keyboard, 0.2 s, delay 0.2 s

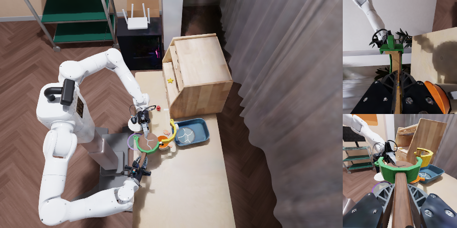R -151 1241 354, 21 37 91, 97 1 -23, 24. L -137 1246 497, 19 7 -98, 2 100 7, 3. Camera 1431, 1 89 46, 100 -1 0

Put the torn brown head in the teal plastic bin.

R> a3 f1 s9 x24 L> d1 w4 x3
